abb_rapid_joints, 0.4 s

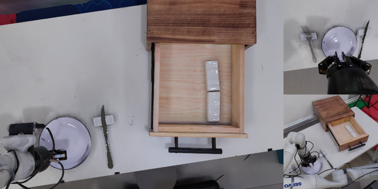R joints 118 30 92 -119 131 90 227, 218 313 80, 4 -14 -99, 36 -92 14, 25. Camera 418 83 1003, 7 2 -100, 27 -96 0
MoveAbsJ [117.7,29.7,91.9,-119.2,131.1,90.4,226.5], vmax, fine, tool0;
g_MoveTo 25.0;

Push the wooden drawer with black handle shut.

MoveAbsJ [96.5,45.4,111.7,-125.9,140.3,73.5,237.5], vmax, fine, tool0;
g_MoveTo 25.9;
